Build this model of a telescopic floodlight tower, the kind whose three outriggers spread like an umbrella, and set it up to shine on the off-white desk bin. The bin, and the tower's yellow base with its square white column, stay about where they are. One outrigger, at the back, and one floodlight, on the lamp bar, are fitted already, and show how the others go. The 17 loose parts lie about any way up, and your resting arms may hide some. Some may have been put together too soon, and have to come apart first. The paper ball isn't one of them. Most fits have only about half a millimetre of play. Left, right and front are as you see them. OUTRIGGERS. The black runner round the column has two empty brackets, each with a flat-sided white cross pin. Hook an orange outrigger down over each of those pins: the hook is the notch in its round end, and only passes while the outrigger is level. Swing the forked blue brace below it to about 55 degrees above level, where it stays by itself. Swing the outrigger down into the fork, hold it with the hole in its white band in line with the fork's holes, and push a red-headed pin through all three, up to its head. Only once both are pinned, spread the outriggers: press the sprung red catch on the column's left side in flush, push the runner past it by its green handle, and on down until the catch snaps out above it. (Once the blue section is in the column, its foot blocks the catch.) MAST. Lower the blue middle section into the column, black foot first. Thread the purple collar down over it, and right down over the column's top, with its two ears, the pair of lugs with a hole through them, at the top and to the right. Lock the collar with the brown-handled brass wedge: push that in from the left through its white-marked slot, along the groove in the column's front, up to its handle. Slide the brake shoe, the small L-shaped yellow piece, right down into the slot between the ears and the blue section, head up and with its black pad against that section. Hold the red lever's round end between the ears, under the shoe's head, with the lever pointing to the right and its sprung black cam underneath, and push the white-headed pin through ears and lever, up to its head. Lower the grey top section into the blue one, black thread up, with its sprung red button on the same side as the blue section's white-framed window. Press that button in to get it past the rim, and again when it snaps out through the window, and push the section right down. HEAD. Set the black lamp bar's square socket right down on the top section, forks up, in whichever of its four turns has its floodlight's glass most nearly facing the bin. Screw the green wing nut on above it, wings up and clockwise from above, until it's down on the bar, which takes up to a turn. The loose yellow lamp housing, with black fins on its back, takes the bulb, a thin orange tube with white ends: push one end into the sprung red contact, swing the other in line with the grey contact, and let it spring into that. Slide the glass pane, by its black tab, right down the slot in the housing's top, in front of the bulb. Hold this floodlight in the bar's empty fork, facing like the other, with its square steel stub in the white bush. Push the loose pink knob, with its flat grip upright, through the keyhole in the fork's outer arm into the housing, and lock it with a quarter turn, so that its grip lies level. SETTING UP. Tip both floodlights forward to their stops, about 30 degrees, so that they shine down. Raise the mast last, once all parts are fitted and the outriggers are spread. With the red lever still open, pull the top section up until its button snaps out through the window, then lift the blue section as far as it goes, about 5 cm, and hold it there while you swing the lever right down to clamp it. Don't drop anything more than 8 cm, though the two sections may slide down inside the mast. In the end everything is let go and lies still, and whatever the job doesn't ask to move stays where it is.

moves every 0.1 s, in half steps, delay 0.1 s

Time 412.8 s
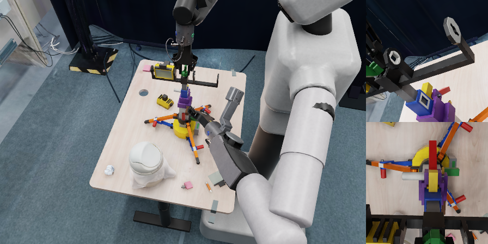C553 R503687448499600500598501479022e552584499 L514705420467541585583556505040e550642293

hold
hold
hold
hold
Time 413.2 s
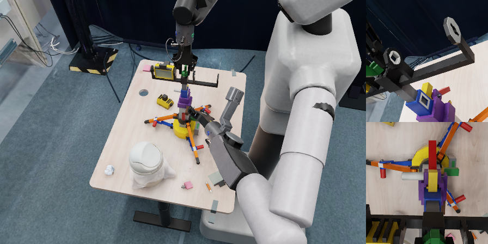C553 R504687448500600499598500479022e551586500 L514705420467541585583556505040e550642293

R498500500500518500490
R498500500500536500490
R500502498500554500490
R500502498500566500490e498500496
R500502498498576500490e514446449
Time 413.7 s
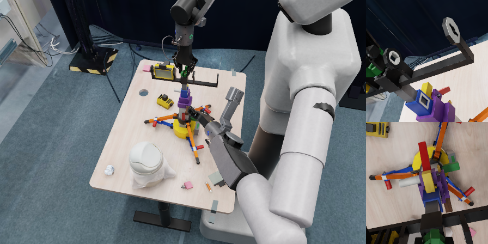C553 R504687448500600499584500446022e551586500 L514705420467541585583556505040e550642293

R496500504502590500490
R497496508504606500490e529416404
R495492514506616500490e531426404
R497490516506626498490e528442424
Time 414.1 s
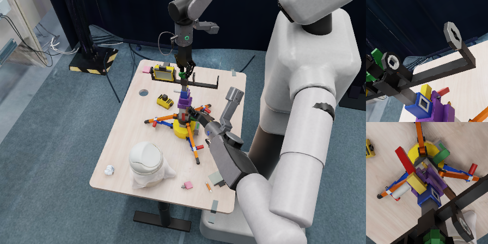C553 R504687446500600497549498413022e553578491 L514705420467541585583556505040e550642293

R497488518506630498490e523462454
R497488516504632498490e518478479
R501494514504630498490e510490497
R503500510502622496490
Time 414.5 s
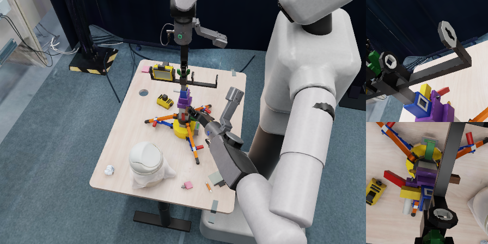C553 R503687447498600499474499403022e555573486 L514705420467541585583556505040e550642293

R504506504500604496490
R498504506502588500490e493520540
R500500504500586500490e492530558
R502500498496588500490
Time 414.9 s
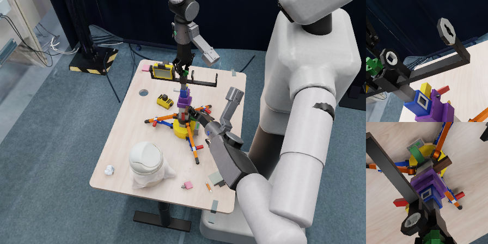C553 R503687448499600500416499447022e555575488 L514705420467541585583556505040e550642293

R502498498498586500490
R498498500500586500490e488536547
R498498502500584500490e483554565
R500504496494586500490
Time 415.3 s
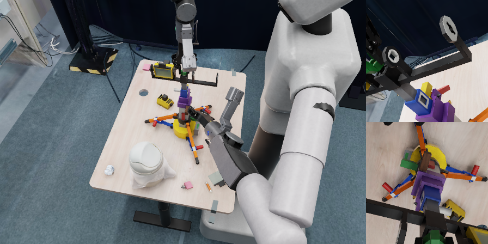C553 R503687449500600500400500509022e554580496 L514705420467541585583556505040e550642293

R498504498498586502490
R498502500500574500490
R498500500498562500490
R498500500498552500490
